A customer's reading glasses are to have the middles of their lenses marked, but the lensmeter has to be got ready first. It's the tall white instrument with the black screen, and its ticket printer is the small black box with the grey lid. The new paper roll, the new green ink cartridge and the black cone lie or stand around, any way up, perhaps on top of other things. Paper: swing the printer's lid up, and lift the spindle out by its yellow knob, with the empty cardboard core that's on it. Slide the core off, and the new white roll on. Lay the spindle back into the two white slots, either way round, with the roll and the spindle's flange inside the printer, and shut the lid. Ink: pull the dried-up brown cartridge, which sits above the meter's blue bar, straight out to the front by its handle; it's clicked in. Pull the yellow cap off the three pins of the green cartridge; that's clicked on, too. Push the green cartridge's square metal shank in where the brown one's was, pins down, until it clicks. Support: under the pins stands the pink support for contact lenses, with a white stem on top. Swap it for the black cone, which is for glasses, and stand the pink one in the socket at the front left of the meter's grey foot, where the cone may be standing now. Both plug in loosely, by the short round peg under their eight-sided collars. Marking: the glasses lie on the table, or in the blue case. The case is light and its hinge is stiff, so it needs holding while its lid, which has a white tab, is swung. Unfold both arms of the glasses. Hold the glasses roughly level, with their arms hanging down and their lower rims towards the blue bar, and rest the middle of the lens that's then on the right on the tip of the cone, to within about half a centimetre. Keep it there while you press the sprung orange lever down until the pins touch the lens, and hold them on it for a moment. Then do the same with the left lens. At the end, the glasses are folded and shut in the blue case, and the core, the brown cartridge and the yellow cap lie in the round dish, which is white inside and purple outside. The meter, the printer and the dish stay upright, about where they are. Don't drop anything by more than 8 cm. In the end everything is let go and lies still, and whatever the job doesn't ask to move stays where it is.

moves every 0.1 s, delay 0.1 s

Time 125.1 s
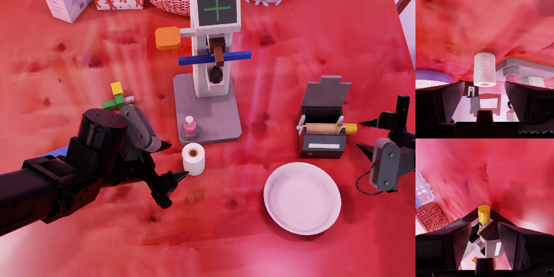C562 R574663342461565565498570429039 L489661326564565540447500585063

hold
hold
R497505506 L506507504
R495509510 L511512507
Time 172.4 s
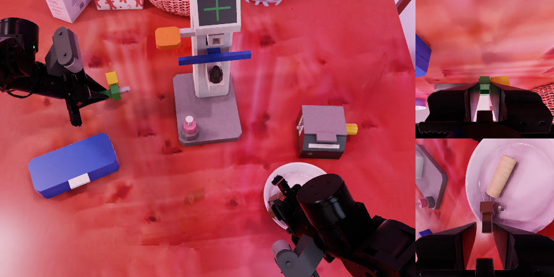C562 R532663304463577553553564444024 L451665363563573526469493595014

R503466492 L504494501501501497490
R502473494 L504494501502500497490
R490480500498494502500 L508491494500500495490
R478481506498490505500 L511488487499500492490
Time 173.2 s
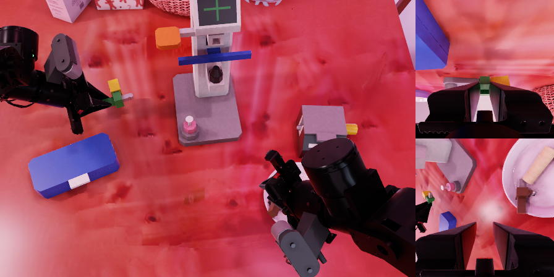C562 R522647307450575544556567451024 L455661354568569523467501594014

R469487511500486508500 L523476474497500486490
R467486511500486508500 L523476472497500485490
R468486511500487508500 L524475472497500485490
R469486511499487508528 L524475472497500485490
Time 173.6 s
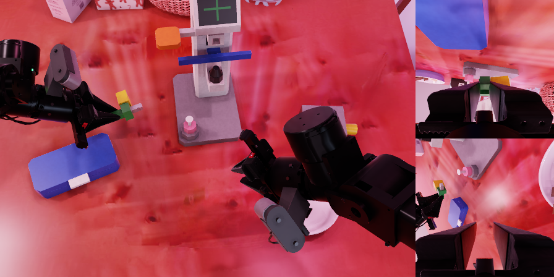C562 R511643312437570535556571458024 L462656344576561520466511593014

R469486511499486508528 L524475471496500484490
R469487510499486508516 L522475472496500484490
R470487509500486508500 L522474472496500485490
R470487510499487508500 L523474471496500485490
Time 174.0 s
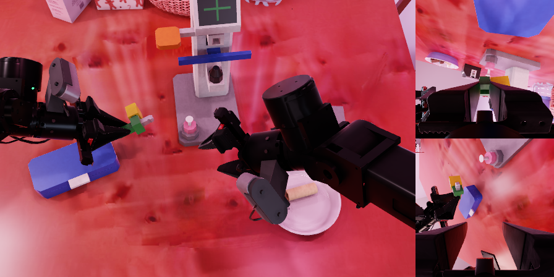C562 R500638317427564523556576466051 L469650333584551518467522592014

R471488510499487508500 L522475471496500485490
R478491506499490506500 L520477475497500486490
R486494502500492504500 L517478479498500488490
R490496501500494503500 L514480482499501490490
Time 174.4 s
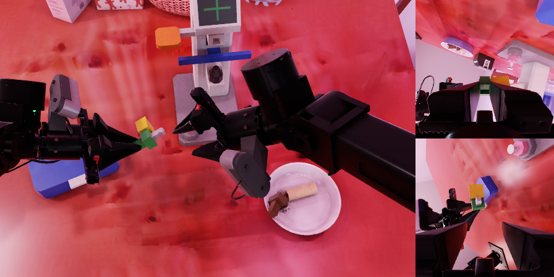C562 R492635321420558514553580471051 L475644323590541517468532589014

R492497501499495503500 L511483485499501491490
R494498500499496502500 L510485488499502492490
R496498500499497501500 L507487491500502493490
R498499499 L506488492501502494490
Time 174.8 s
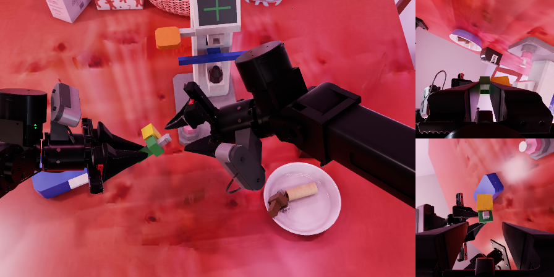C562 R489634322418557511553581473051 L478642319592536517470537588014

R499500498 L506489492501502495490
R499501498 L507488491501502495490
R499501498 L507488491501502495490
L506488491501502494490
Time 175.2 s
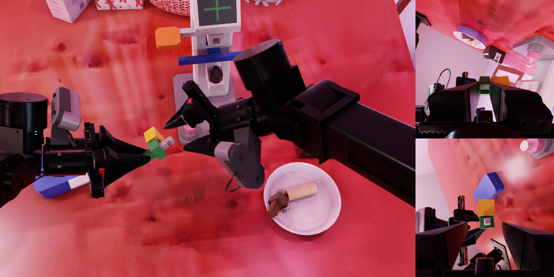C562 R489634322418557511553581473051 L479640316593534517470539587014

L505489493501502495490
L504490495501502496490
L503491496502502497490
L502492497502502497490
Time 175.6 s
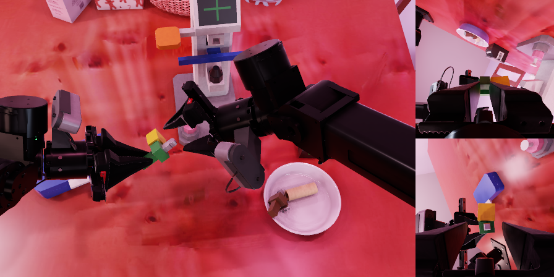C562 R489634321418557510553581473051 L480640315593532517471540587014

L502492497502502497490
L502493497502502497490
L502493497502502498490
L502492498503503498490
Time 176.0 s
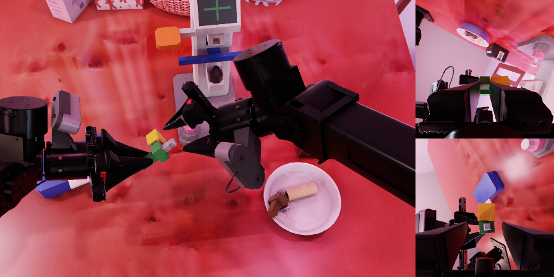C562 R489634321418557510553581473051 L480640315593532517471541587014

L502492498502503498490
L502492498503502497490
L502493497503502497490
L501493497502502497490
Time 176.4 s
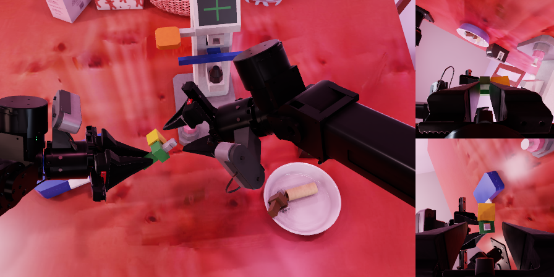C562 R489634321418557510553581473051 L480640315593532517471540587014

L502492498502502498490
L502492497502503498490
L502492497502502498490
L501492498503502497490
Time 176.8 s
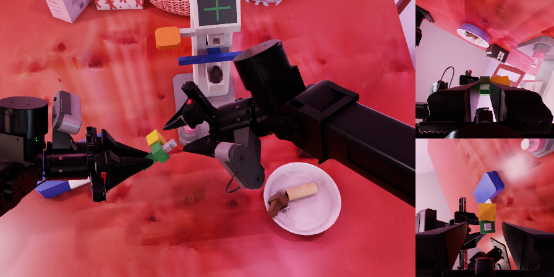C562 R489634321418557510553581473051 L480640315593532516471541587014

L502492498503502497490
L502492498502502497490
L502492497502502498490
L501493497502502498490
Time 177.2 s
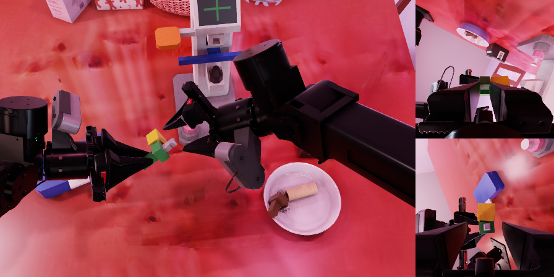C562 R489634321418557510553581473051 L480640315593532517471540587014

R493506502499499501500 L501493498502502498490
R488511503498498501500 L502493498503503498490
R489508503 L502493498503503498490
R489504502498499501500 L502492498503502497490
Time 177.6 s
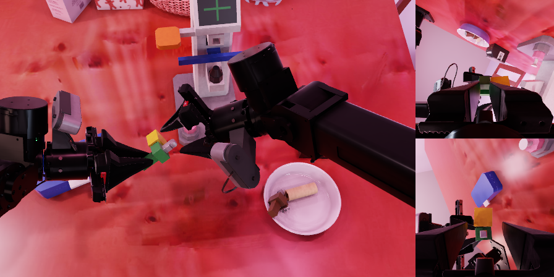C562 R487638322418557507553580472051 L480640315593532516471540587014

R489503502 L502492498502502497490
R490505502498499501500 L501492498502502497490
R491504502 L501492497502502498490
R493502501 L502492497502503498490
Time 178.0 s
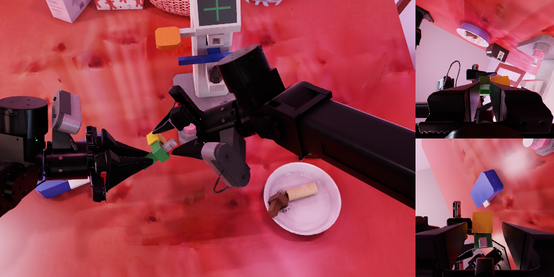C562 R484640323418557505553580472051 L480640315593532517471540587014

R493501501 L502492497502503498490
R492501501 L502492498503502497490
R492503501499500501500 L502492498503502497490
R494502501 L502492498503502497490
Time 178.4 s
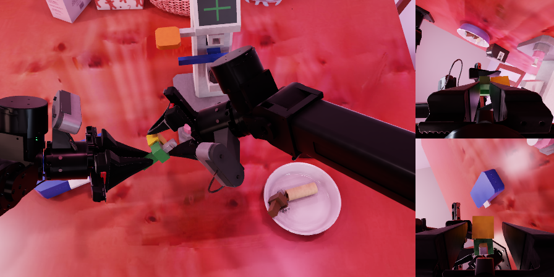C562 R481642323417556504553580471051 L480640315593532517471540587014

R496500501500501500460 L501493498502502498490
R497498500500501500460 L501493497502502498490
R498498501500501500462 L502493497502502498490
R500500501500501500471 L502492498503502497490
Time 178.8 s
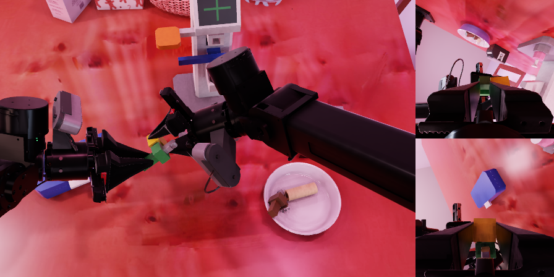C562 R480642323417556504552580471030 L480640315593532516471541586014

R500500501500501500471 L501492499503502497490
R499500500500501500471 L501491499503502497490
L502492498503503498490
L502492498503503498490
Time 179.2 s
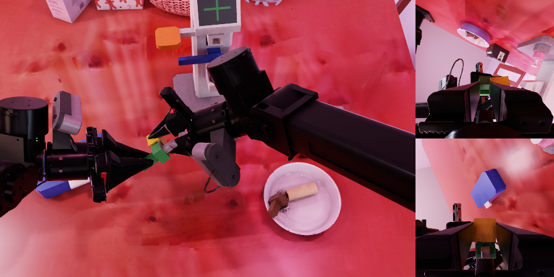C562 R480641323417556504552580471030 L480640315593532516471541587014

L502492498503502497490
L502492498503502497490
L502492498503502497490
L501492498502502498490
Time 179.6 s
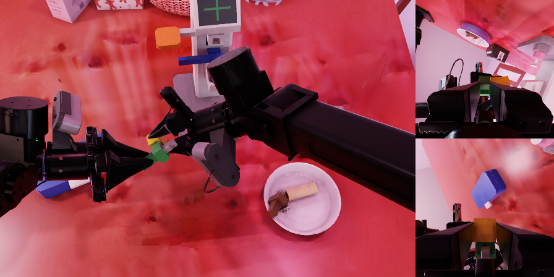C562 R480641323417555505552580471030 L480640315593532517471541587014

L501492498503502498490
L502492498503503498490
L502491498503503497490
L502491498503502497490
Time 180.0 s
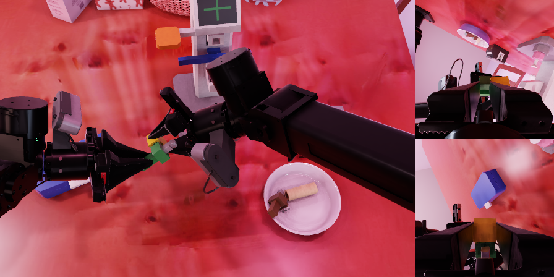C562 R480642323417556505552580471030 L480640315593532516471541586014

L502491498503502497490
L502491498503502497490
L502491498503502497490
R499501503 L502491498503502497490
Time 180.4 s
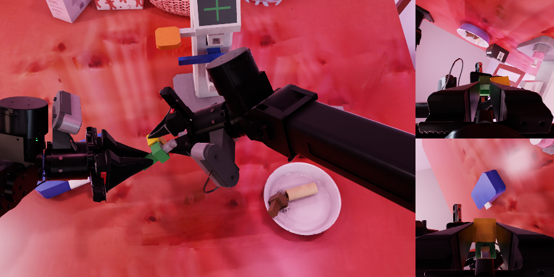C562 R480642323417556505552580471030 L480640315593532517471541586014

R498503507 L502491498503503498490
R496505511 L502492498503503498490
R495506513 L502491496503503497490
R496505513 L504489494503505496490
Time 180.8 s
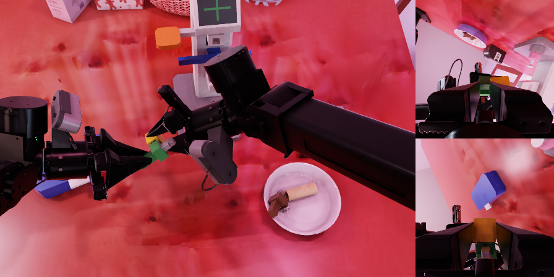C562 R479643326417556504552580470030 L480640316593533518469541586014

R497504510 L503490495503504496490
R497502510 L502492497503503497490
R497503509 L502492497503502497490
R498503509 L502493497503502498490
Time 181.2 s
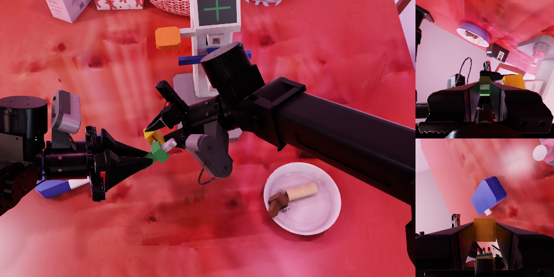C562 R478645329417556505552580470030 L480640315593532517471540587014

R498503508 L502493498502502498490
R499501506 L502493498502502498490
R499500503 L502493498502502498490
L502493498502502498490
